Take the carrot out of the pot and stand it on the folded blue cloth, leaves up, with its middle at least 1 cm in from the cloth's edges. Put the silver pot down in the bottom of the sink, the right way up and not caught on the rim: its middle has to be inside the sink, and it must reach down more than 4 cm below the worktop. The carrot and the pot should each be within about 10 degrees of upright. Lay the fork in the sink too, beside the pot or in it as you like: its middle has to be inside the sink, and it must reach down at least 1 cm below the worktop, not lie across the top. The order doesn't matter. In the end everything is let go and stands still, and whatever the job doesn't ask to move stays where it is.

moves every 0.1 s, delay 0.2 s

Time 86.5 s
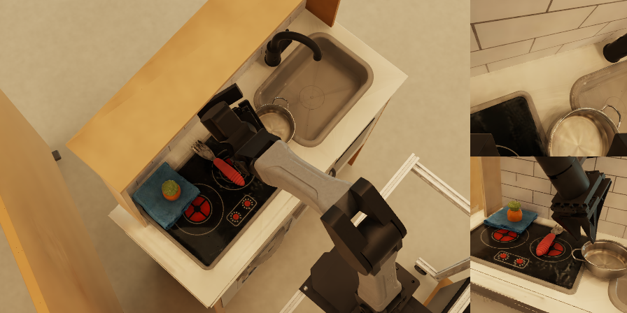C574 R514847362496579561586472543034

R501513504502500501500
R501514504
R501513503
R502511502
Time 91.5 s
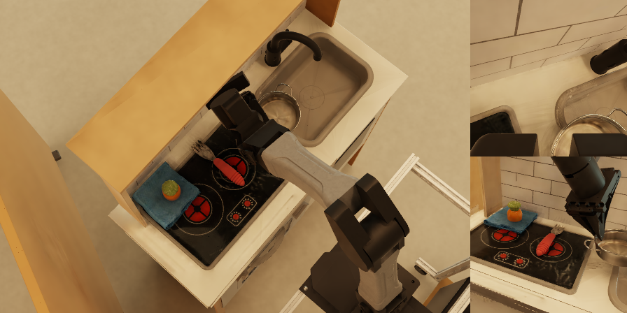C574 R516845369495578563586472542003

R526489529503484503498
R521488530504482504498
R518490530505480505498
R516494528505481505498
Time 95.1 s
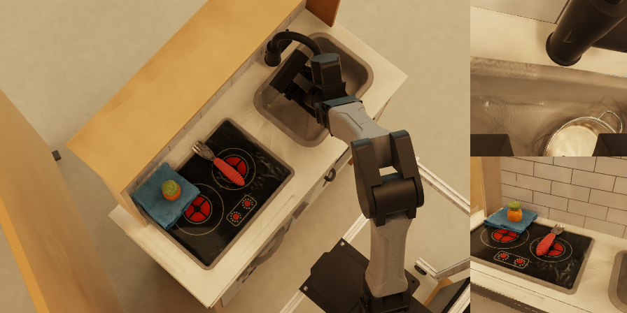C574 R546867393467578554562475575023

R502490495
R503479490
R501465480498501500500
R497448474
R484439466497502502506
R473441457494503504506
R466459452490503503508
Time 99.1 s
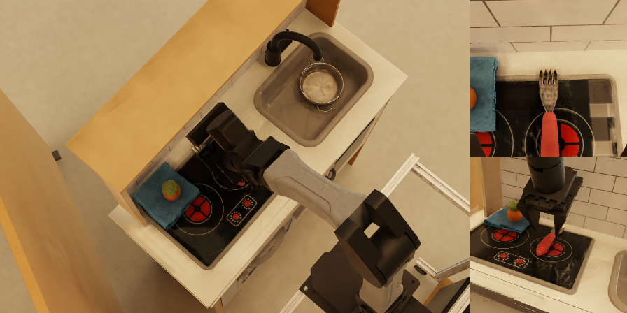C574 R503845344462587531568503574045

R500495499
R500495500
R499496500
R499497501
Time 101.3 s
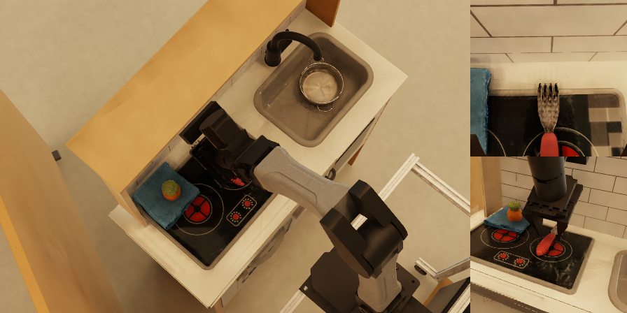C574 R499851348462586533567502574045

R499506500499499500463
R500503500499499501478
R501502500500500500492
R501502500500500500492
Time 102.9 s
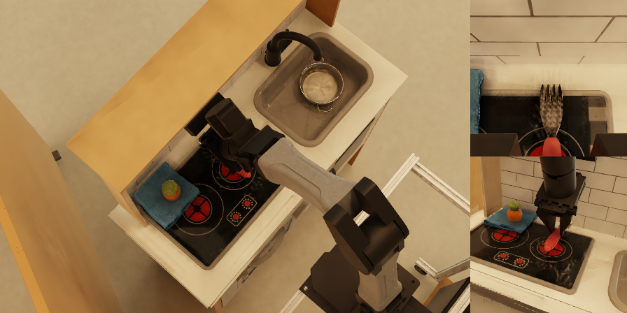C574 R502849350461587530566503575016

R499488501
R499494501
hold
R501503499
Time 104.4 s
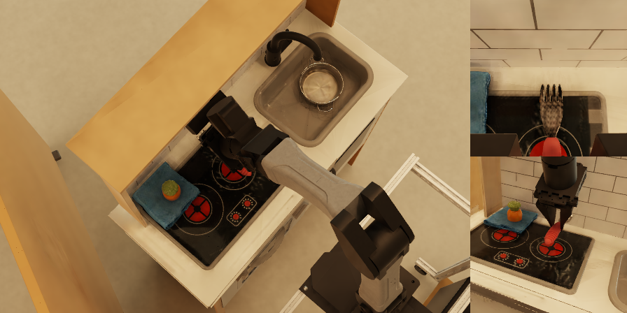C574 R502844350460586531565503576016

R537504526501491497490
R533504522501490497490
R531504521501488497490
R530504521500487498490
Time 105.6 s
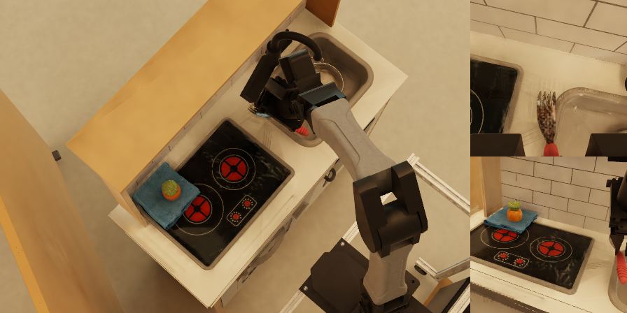C574 R530845373457586526548497588007

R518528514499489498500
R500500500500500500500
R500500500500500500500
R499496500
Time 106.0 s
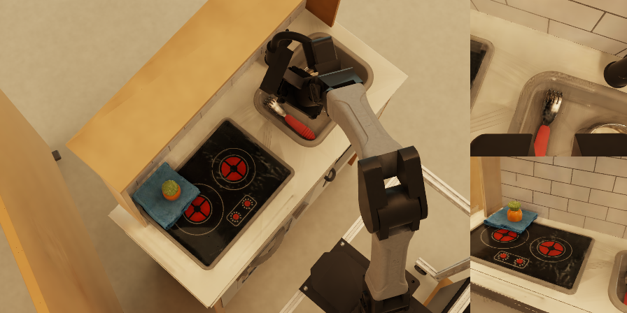C574 R539850379457587524541495591006

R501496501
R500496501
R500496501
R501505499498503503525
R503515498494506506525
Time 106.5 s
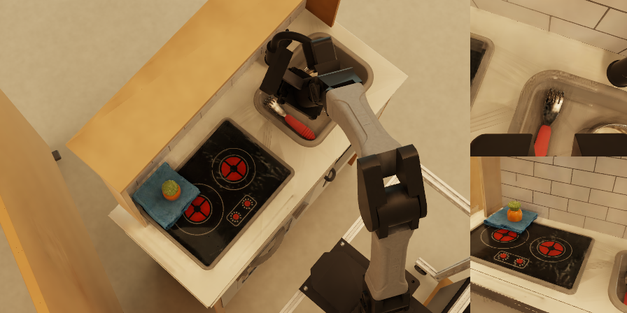C574 R539851379457587523540496591006

R503522497492508508514
R504528496491509509500
R503532494490508508500
R500533492490507507500
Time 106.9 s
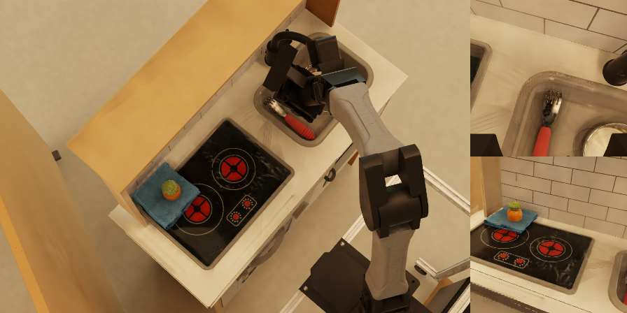C574 R539851380454585523544500590031

R499529493491506506500
R499526495493505505500
R500523496494504505500
R501524495494504505500
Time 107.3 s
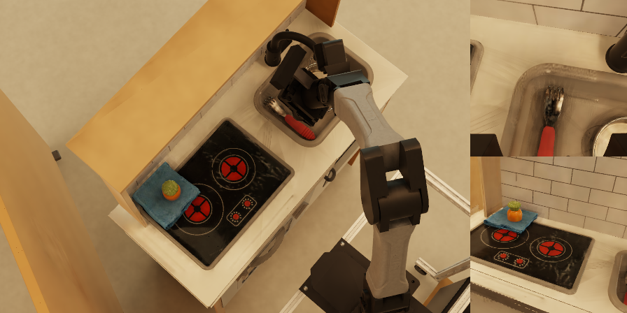C574 R540856379450584521550508586031

R502525494493504504500
R502524494493504504500
R501521494494503503500
R501518494495502502500
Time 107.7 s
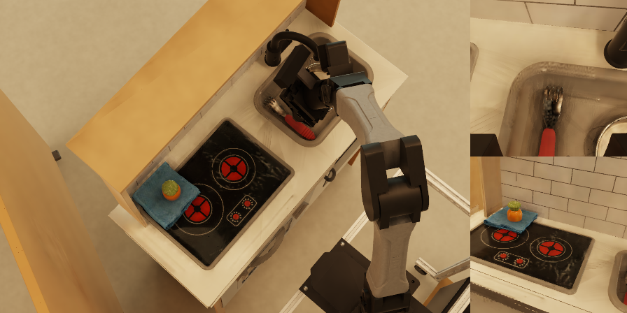C574 R540859379447582521552512585031

R500516494496502501500
R501516494496502501500
R501516494496501501500
R501514494496501500500
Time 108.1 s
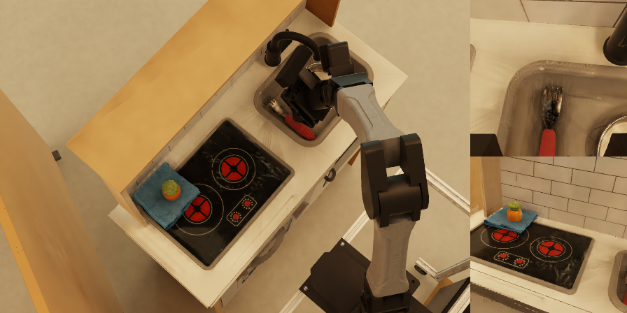C574 R540860379446582521553514584031

R501510497
R501503499
hold
hold
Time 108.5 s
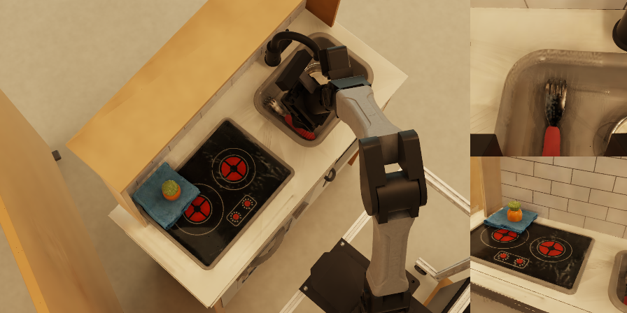C574 R540864377446582518554518582031

hold
R497505502
R494512504
R492515505
R492516504
R493509503
R494502504
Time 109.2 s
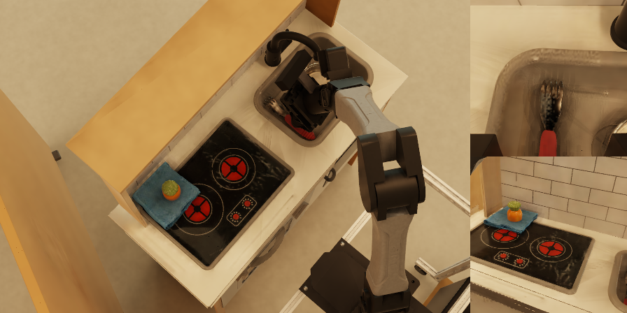C574 R540867378446582518555518582031

R495499503
R496499503
R496499502501499499477
R496499502501499499477
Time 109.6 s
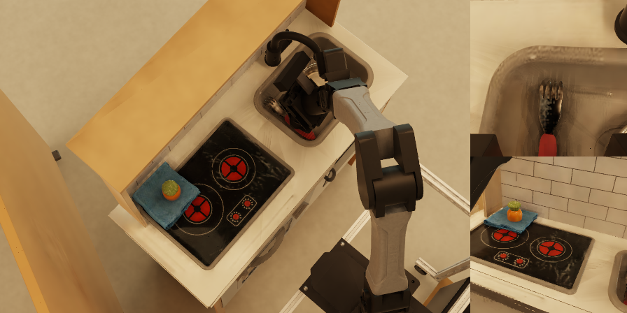C574 R539868378446582518555518582031

R497499503501499499489
R499500505502499499494
R499499505502499499494
R499499505502499499494
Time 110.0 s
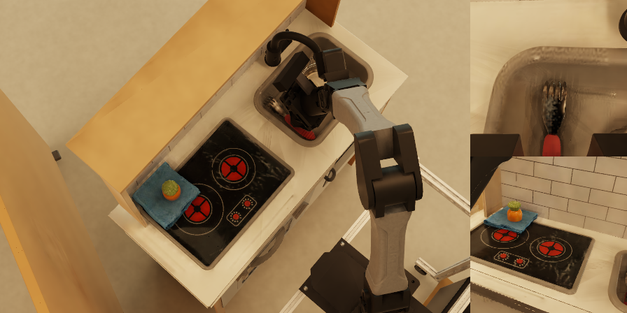C574 R538868378445582517555520581015

R501492506504497498490
R503484507506496496490
R506480508510492493490
R507477508513488491500
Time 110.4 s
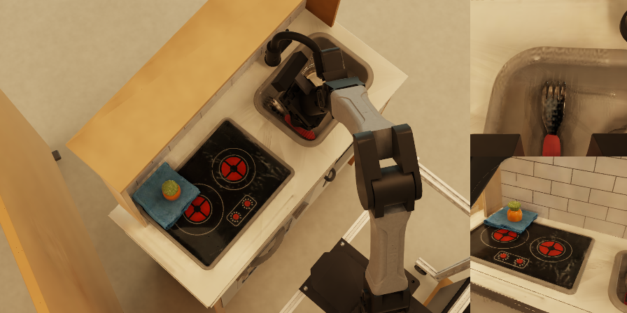C574 R539868378447583517555518582013

R506480505511490493508
R506480502507494496508
R506482500504498498507
R505484499
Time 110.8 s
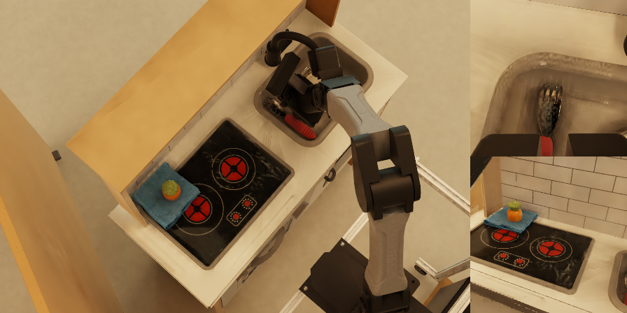C574 R539867380451585519548508587001

R504485498
R503484497
R502486497
R502492496
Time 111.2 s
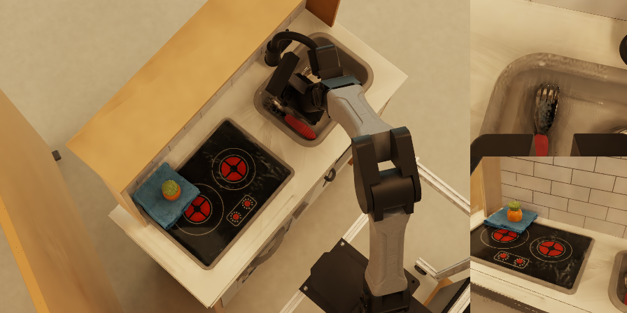C574 R540865381453586521546504589005

R502500495
R502505494
R501505494
R500505496
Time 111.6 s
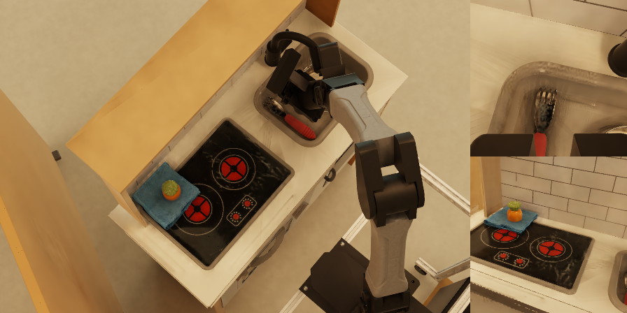C574 R540861381452585523546502589005

R500504497
R500504498
R500504498
R500504498
R500503499
R500502500
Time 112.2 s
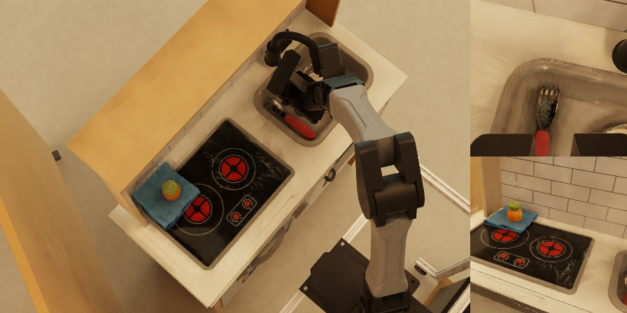C574 R540862380453585522546503589005

hold
hold
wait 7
R498505499497504504527
R496508496493509507527
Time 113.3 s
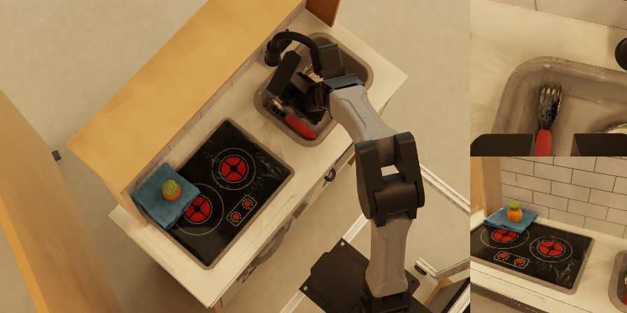C574 R540862380452585521546504589005

R495511496492511508515
R494511496493510507500
R494509496495508505500
R494509497497505503500
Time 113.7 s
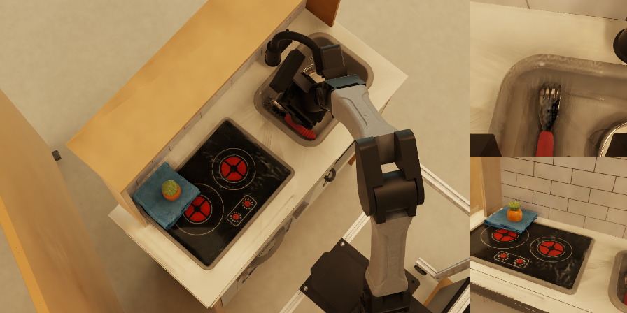C574 R540864379450584520551510585032

R495509498498503502500
R496508499
R496509499
R496508498
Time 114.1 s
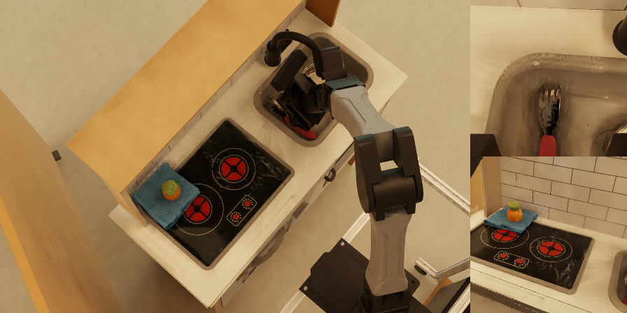C574 R539867379448583520555514583032

R496506498
R496504498
R497503498
R497502498
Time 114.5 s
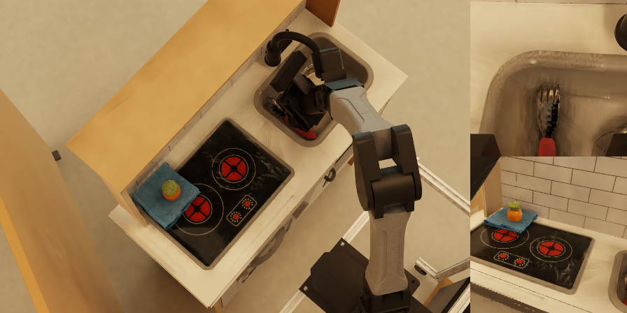C574 R539868379448583520555515582032

R497502498
R497502497
R498502498
R499502498
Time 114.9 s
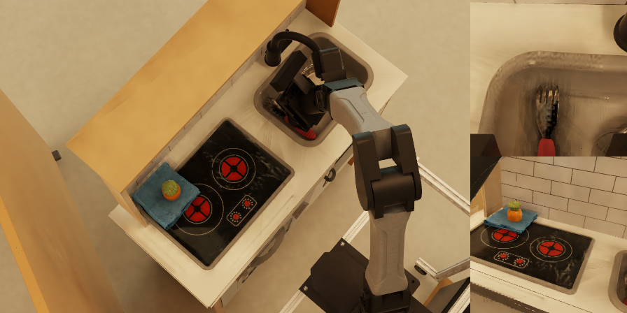C574 R538868379448583520555515582032

R498501499
hold
hold
hold
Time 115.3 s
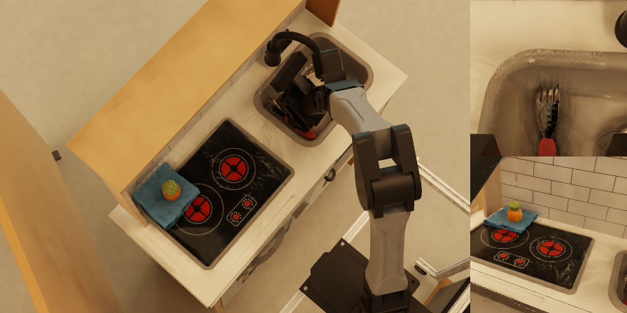C574 R538869379448583520556515582032

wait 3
R501500500500500500495
R501501500500500500495
R501501500500500500494
hold
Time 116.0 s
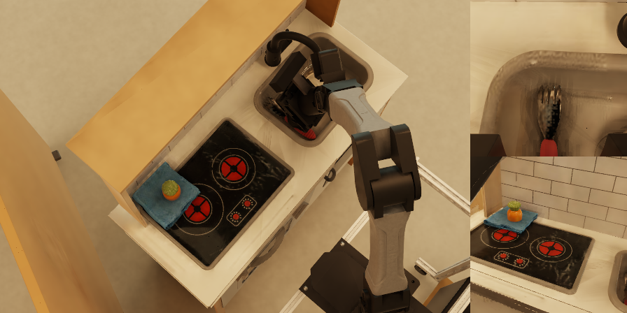C574 R538869379448583520556515582027

hold
hold
hold
hold
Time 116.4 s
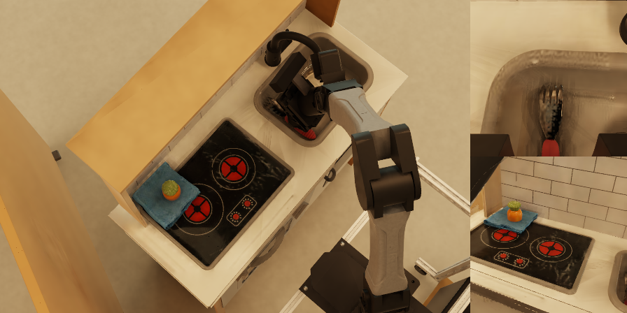C574 R538869379447583519556516581022

hold
R501500500500500500495
R501500500500500500495
hold
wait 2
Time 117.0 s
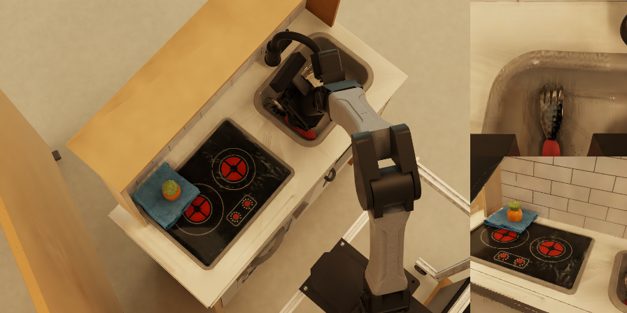C574 R538869378447583519555517582018

hold
R500500501501500499490
R500500501501500499490
R501500501501500499491
R502500502501501499493
R502500502501501499493
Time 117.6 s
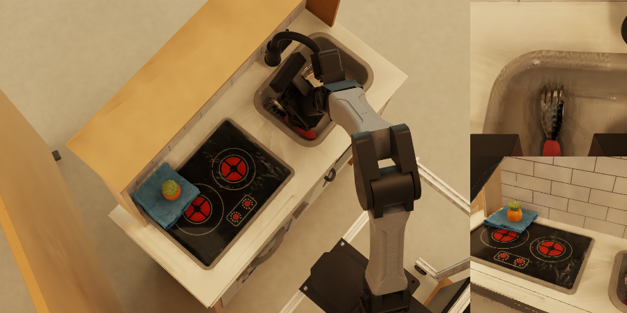C574 R537869378447583519555517582015

R501500501501501499493
hold
hold
hold
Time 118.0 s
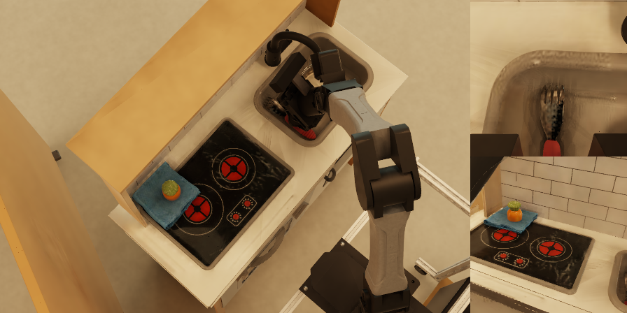C574 R537869378447583519555517582015

hold
R502492502501499499490
R504483504502498498490
R506479506505493496490
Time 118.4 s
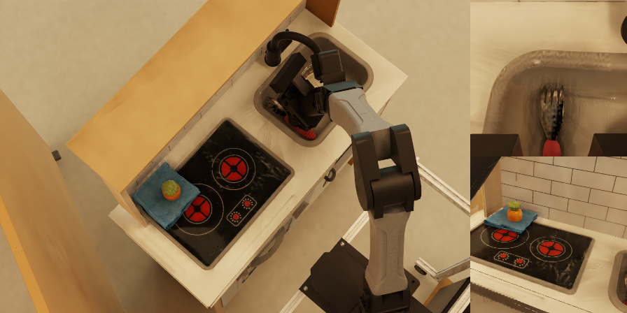C574 R537869378447582519555517582015

R508474508508488494490
R506475507508489494490
R504476505505492497490
R500478502502495500490
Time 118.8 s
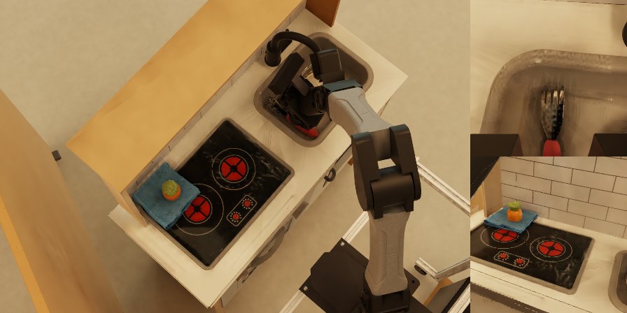C574 R539869379450584520552511585015

R498479500501497501490
R497480500
R497480500
R497482499
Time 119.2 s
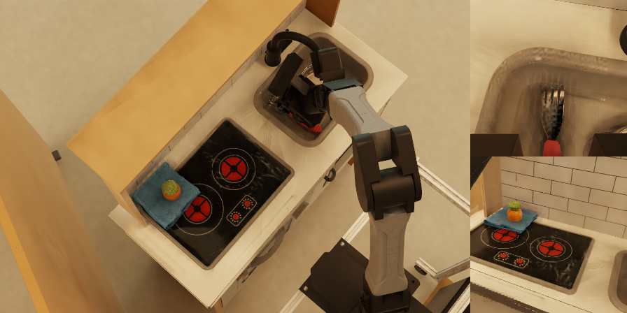C574 R540868380452585521549506587015

R497486500
R497493500
R497499499
R498502498
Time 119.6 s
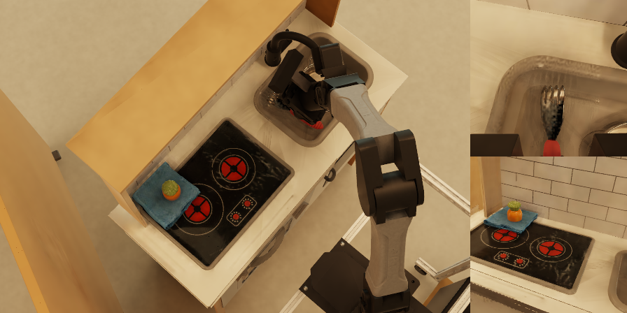C574 R540863381451585521548506588015

R498502499
R499502500
R499502500
R500502500
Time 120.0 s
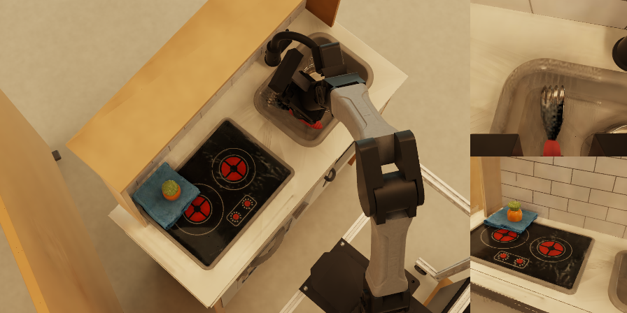C574 R540862380450584520547507588015

R500502500
R500502501
R500502500
R500502500
R501507501501498499490
R502510502502497499490
R502512502502497498490
R503515501501496498490
R504518498500496497490
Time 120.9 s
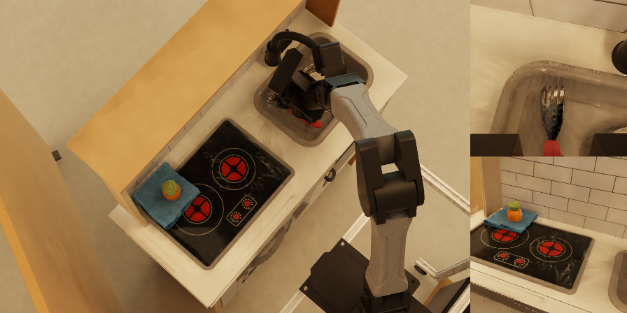C574 R539862381450584521546505589015

R504520497500496497490
R504522497499497497490
R504522497499497497490
R504520497499498498490
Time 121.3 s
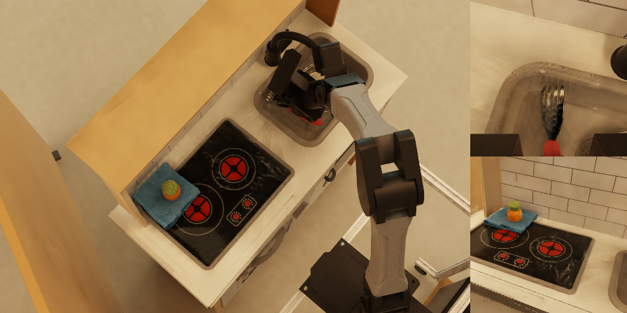C574 R540863382449583522543502590015

R504517497
R503515497
R503514497
R503514496498499498516
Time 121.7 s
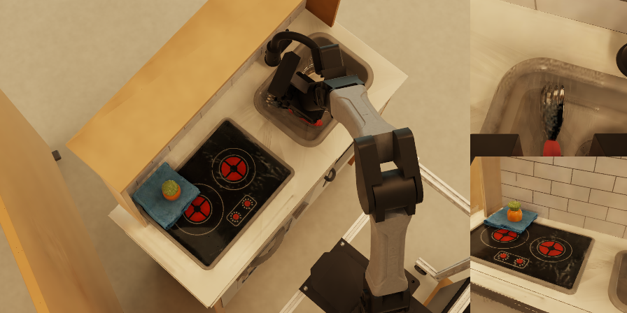C574 R540865382450584522541501591015

R503512496498500498516
R502508497499500498515
R502504498
hold
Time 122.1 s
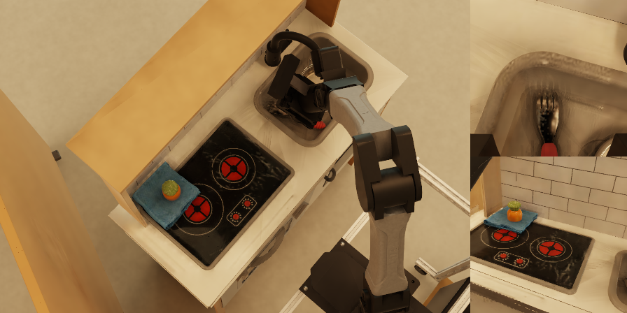C574 R540868382450584520541502591032

hold
hold
hold
hold
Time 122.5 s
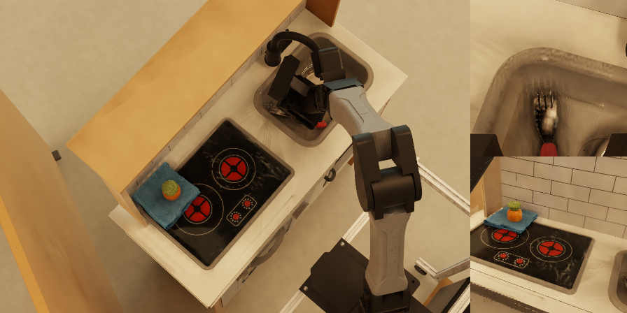C574 R541868382451585521541501591031

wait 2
R502489498
R504478497
R507462495499500501507
R510445495500500501507
R512428499503500501517
